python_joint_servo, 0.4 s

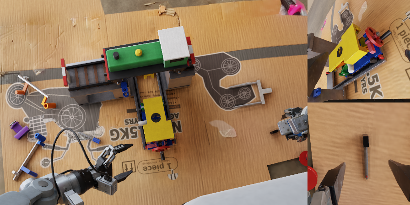R joints 12 27 -117 91 16 -10 -11, 244 -413 53, 6 5 -100, 99 13 7, 62. L joints 39 -31 64 -84 32 -27 -23, 251 98 127, 23 -87 -44, -66 19 -73, 101. Camera 110 65 1206, 26 -6 -96, -22 -98 0
right.servo_j([0.205, 0.472, -2.047, 1.581, 0.274, -0.182, -0.195])
right.gripper.move(0.062)
left.servo_j([0.674, -0.545, 1.110, -1.458, 0.565, -0.479, -0.398])
left.gripper.move(0.101)

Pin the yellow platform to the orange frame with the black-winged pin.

right.servo_j([0.170, 0.485, -2.039, 1.507, 0.286, -0.067, -0.184])
right.gripper.move(0.029)
